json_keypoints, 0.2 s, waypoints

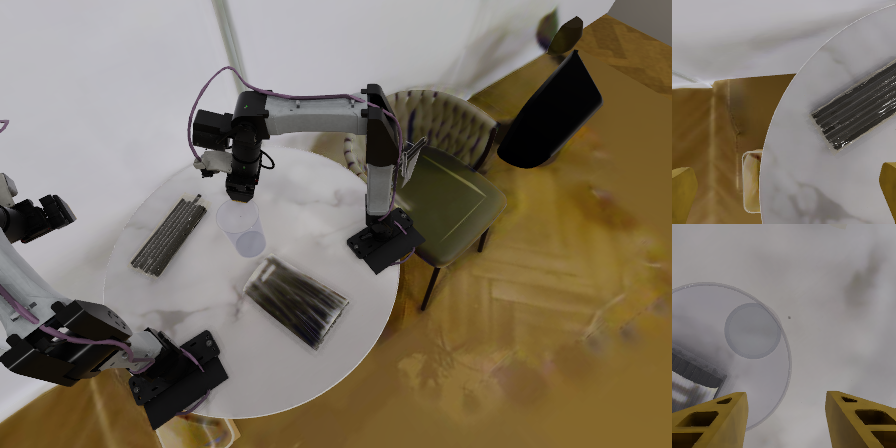R 215 -29 200, 18 23 -96, 80 -61 0, 40. L 274 355 301, 45 1 -89, 2 -100 -1, 94. Camera -321 77 877, 41 -30 -86, -58 -81 0
{"right": {"points": [194.2, -56.0, 315.5, 191.5, -10.8, 200.4, 239.0, -47.0, 200.6]}, "left": {"points": [220.2, 353.9, 407.7, 275.1, 298.2, 300.1, 273.4, 412.6, 300.9]}}

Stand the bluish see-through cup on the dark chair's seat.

{"right": {"points": [198.9, -49.7, 291.0, 196.4, -4.0, 176.0, 244.1, -40.6, 176.1]}, "left": {"points": [220.2, 353.9, 407.7, 275.2, 298.2, 300.2, 273.4, 412.6, 301.0]}}
